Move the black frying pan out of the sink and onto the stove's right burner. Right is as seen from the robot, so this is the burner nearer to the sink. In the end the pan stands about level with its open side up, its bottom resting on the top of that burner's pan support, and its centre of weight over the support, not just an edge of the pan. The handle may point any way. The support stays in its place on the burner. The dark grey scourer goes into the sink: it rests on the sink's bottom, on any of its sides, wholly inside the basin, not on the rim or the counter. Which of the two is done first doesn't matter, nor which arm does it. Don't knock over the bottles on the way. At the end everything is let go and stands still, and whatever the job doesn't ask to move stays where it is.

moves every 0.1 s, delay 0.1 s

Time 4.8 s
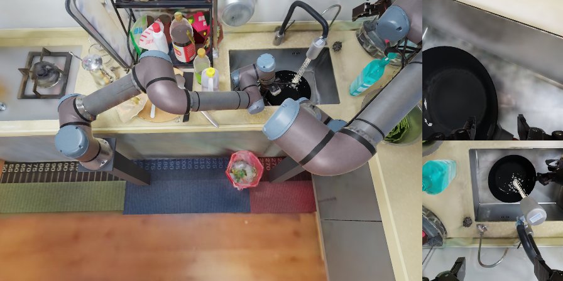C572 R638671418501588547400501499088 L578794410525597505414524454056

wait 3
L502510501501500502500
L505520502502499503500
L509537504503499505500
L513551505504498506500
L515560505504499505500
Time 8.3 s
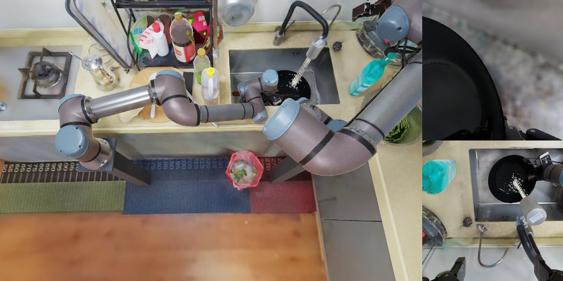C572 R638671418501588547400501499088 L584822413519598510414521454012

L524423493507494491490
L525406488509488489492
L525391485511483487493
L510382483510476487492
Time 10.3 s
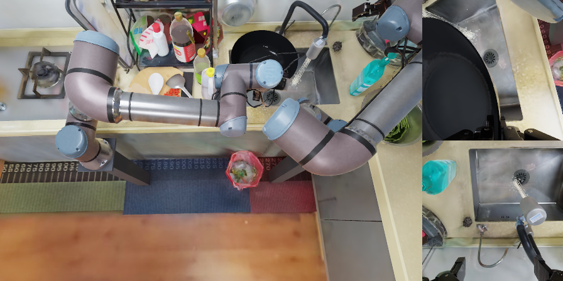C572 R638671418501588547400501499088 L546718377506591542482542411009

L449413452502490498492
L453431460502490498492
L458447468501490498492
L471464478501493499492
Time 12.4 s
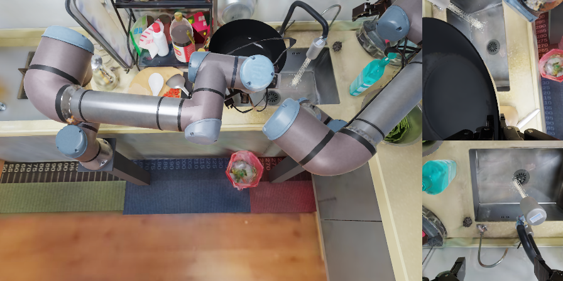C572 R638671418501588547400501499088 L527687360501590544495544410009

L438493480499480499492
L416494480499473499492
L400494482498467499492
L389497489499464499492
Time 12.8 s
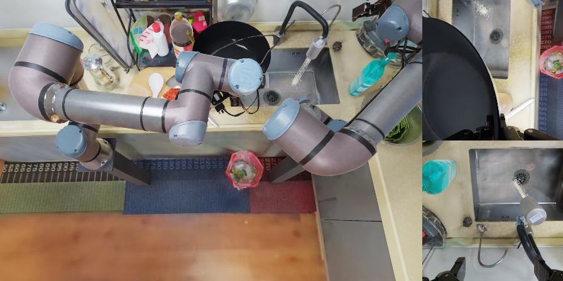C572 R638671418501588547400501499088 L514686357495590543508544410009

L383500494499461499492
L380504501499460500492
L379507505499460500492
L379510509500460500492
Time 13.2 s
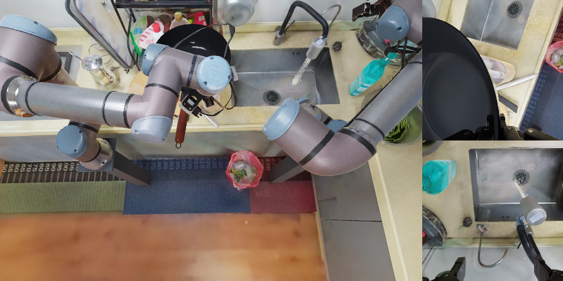C572 R638671418501588547400501499088 L491686355485590540533543416009

L379512513500460500492
L379513515500461500492
L380514517500462501492
L380515519500463501492
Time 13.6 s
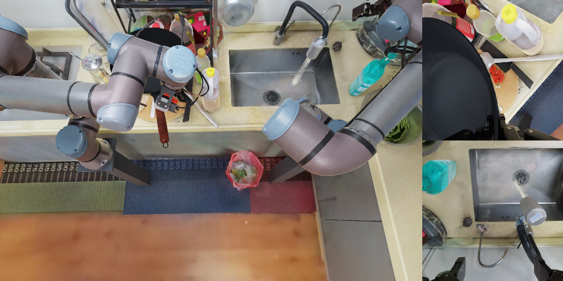C572 R638671418501588547400501499088 L458688359472591532561542433009

L381516520499464501492
L381517521499466501492
L381517522499467501492
L382517522499469501492
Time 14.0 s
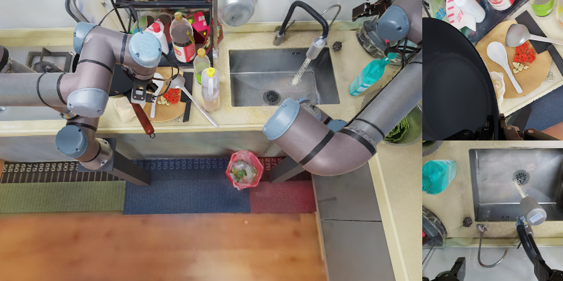C572 R638671418501588547400501499088 L434691364464591523576542451009

L382517522499470500492
L383518523499472500492
L383519524499473500492
L384520527500476500492
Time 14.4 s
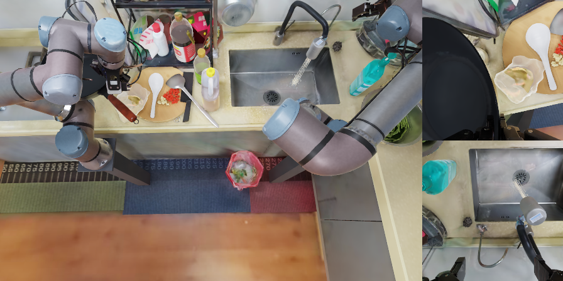C572 R638671418501588547400501499088 L405695370460591513586542472009

L385522529500477501493
L386524532500479501493
L388527533500480501493
L389531534500483500493
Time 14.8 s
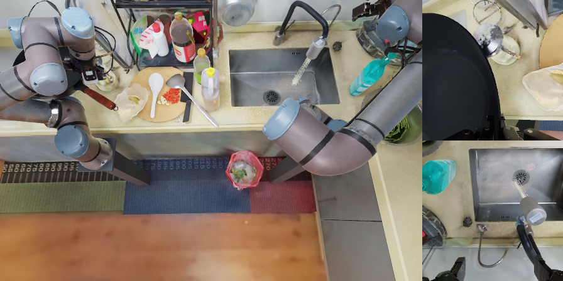C572 R638671418501588547400501499088 L375701379458591504590542492008

L390535533501485500493
L391540533501489500493
L393544534501493500493
L398548539500501500493
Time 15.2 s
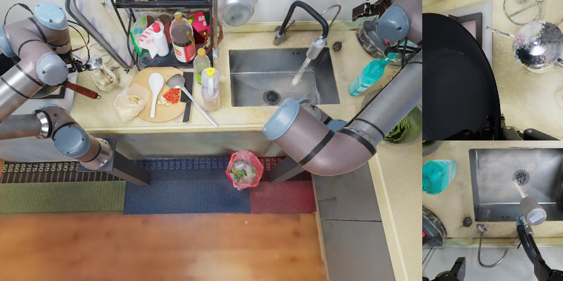C572 R638671418501588547400501499088 L349709389458591499591542504008

L404551545500507501493
L413552549499515501493
L420553552499520501493
L428551554499525501493
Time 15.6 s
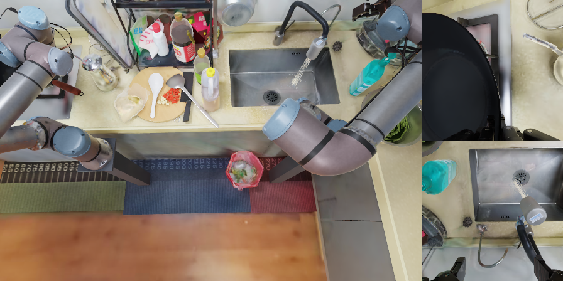C572 R638671418501588547400501499088 L327721400458591501591542500008

L435550554499528501493
L446545548499526501493
L455540541500524501493
L469538528500517501493
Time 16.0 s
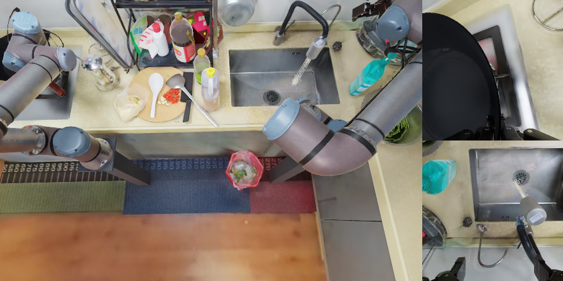C572 R638671418501588547400501499088 L313731412459591508589542482008

L481537517500511500493
L490533509500506500493
L496529504
L499525502
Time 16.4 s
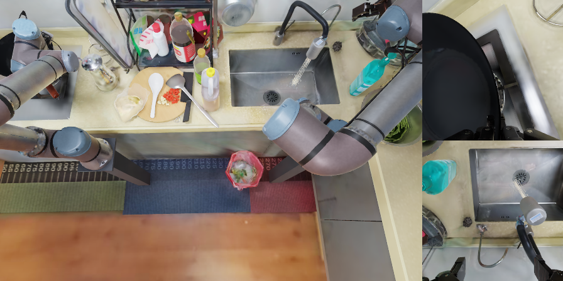C572 R638671418501588547400501499088 L306740418460591514585543470008

L500523501
L500517501
L500512500
L500507500
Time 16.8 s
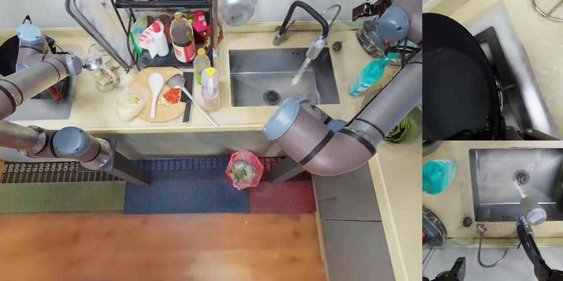C572 R638671418501588547400501499088 L305746419460590514585543469008

L500504500
L501502500
hold
hold
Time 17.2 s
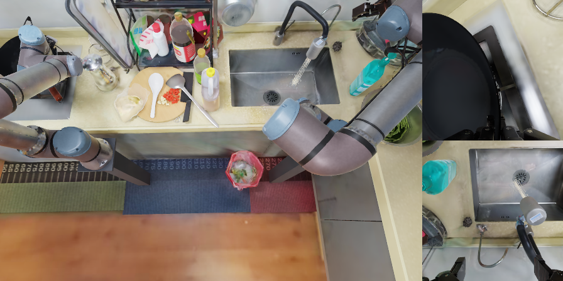C572 R638671418501588547400501499088 L305748419460591515585542469008

hold
R504508505499500500500 L501502500
R508516509497500501500 L500504500
R516533519494499502500 L500504500500500500538
R522547528491499503500 L500503500500500500538
R530563537489499504495 L500503499499500500539
R535575544487499504495 L500502499499500500539
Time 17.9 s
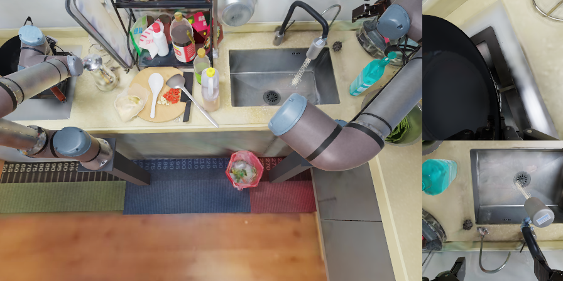C572 R641678422499590544400500499088 L305748419460591515585542470010

R538584549486499504494 L500501499499500500532
R540589551485499504490 L500500499500500500518
R541592552485499503500 L504492498
R541594552485499503500 L507484497
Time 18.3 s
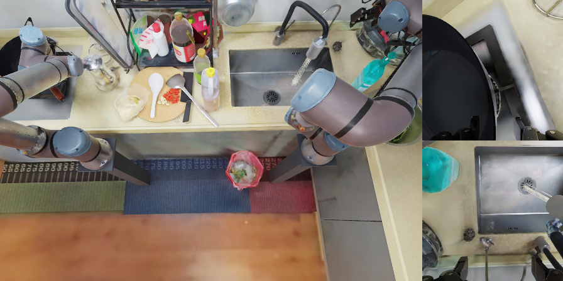C572 R651697433496594533400496499083 L305749419460591514585542469046

R540594553485500503500 L512473496
R540594553486500502500 L515464495
R539594553486500502500 L519450493
R538595553487499501500 L522439491
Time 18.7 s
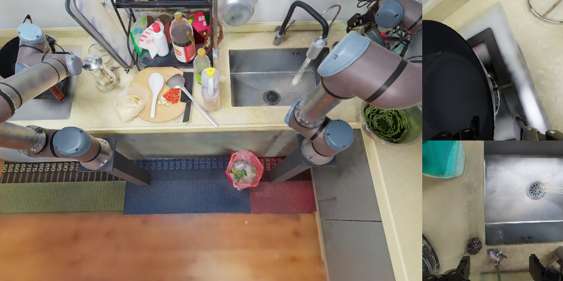C572 R661719446493597521400493499078 L308744418460591514585542469046

R536596552487499500500 L522428488
R534598552488499499500 L521420485
R527593547489498498500 L518418483
R521589543490497496500 L516418483
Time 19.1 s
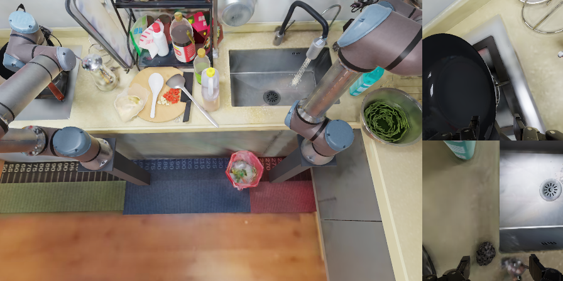C572 R670741458493599511400493499078 L313728415460591514585542469046

R513574534492497495500 L512430485
R507560527493497495500 L509442487
R503541518495498496500 L506460491
R500525511497498497500 L504475494
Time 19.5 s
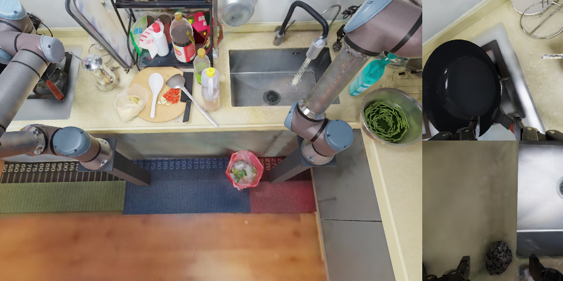C572 R674760467496600503400496497078 L316711412460591514585542469046

R500514506 L502486497
R499507503 L501493499
R500503502 L500496500
L500498500
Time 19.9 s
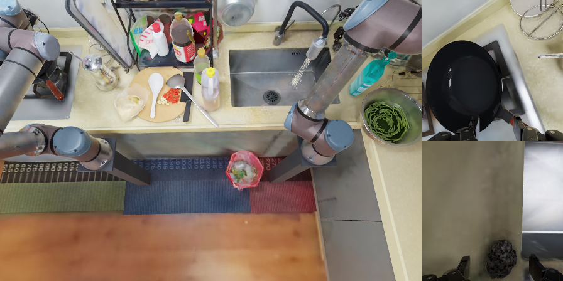C572 R674764469497600501400498496078 L317706411460591514585542469046

hold
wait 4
R497506504
R494512508499500498500
R494519508
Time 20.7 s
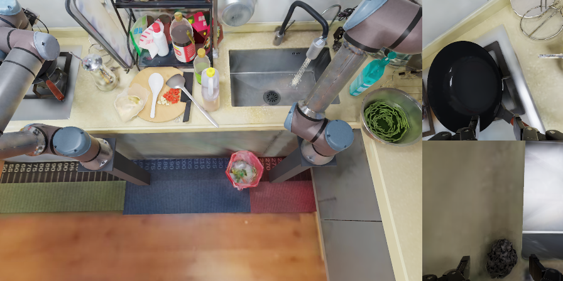C572 R674765469498600501400498496078 L317706411460591515585542469046

R500500500500500500500
R500500500
R501500500
hold
R501501500500501501510
R501502500499501502510
R502503500499502503510
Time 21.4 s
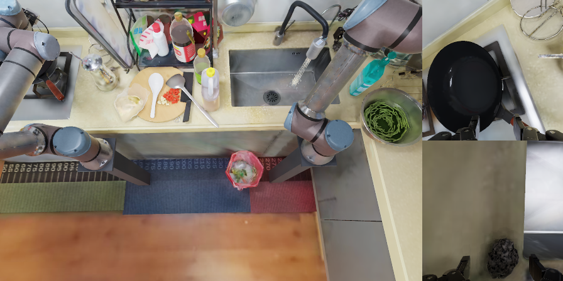C572 R675766470498600501400498496078 L317706411460591515585542470046

R502503500499502503510
R502503501499502504500
R501504501499502503500
R501504501
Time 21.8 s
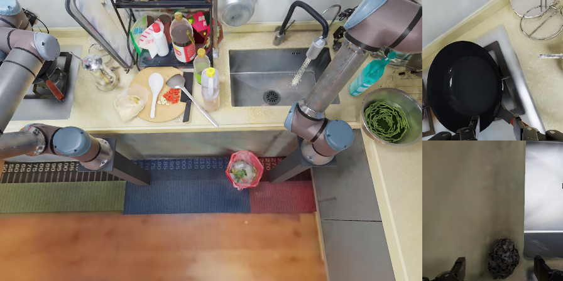C572 R675766470496600500400496497088 L317706411460591515585542469046

R501504501
R500504501
R500504501
R500504500
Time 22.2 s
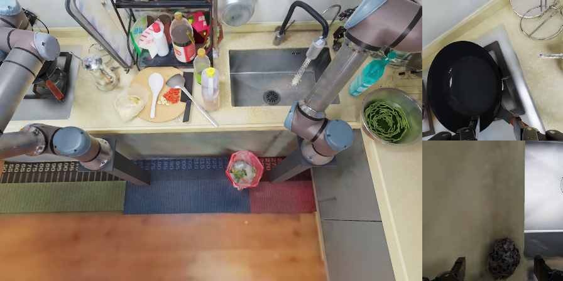C572 R675767470494600500400494498088 L317706411460591515585542469046

R500504501500500501500
R500503501
R500503501
R501503501
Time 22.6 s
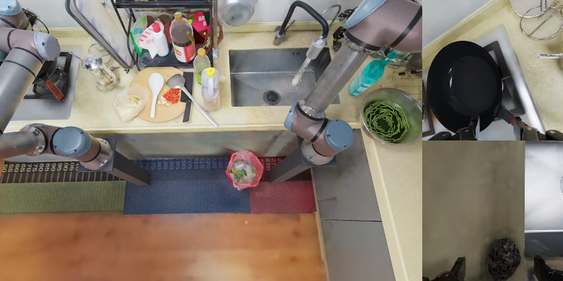C572 R675768470494600500400494498088 L317706411460591515585542469046

R501504500
R501504500
R501504501
R500504501
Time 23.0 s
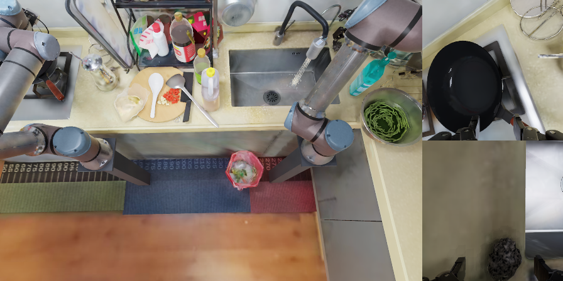C572 R675769471493600500400493498088 L317706411460591515585542469046

R500505501
R500504500
R500504500
R500504500
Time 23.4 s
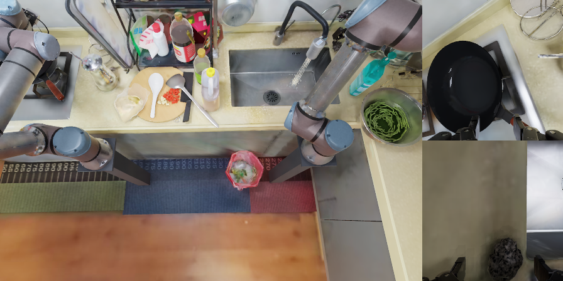C572 R675770471493600500400493498088 L317706411460591515585542469046

R500504500
R499505500
R499505500
R499505500
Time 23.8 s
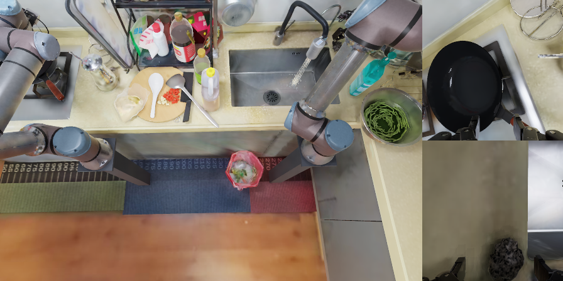C572 R675771471493600500400493498088 L317706411460591515585542469046

R499505500
R499504500
R499504499
R499504499
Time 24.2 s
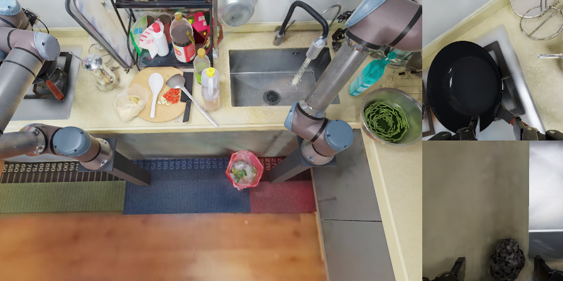C572 R675772471493600500400493498088 L317706411460591515585542469046

R499504499
R499505499
R499505499
R499505499
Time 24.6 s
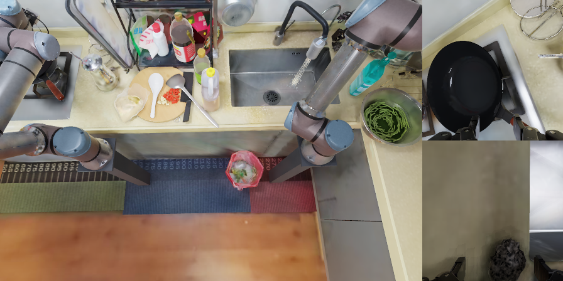C572 R675772471493600500400493498088 L317706411460591515585542469046

R499505499
R499504500
R499504500
R499504500
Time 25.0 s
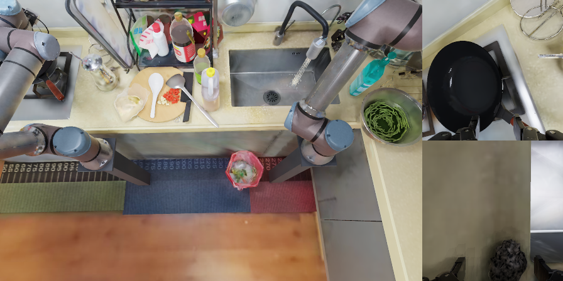C572 R675773471493600500400493498088 L317706411460591515585542469046

R499505500
R499505499
R499505499
R499505499
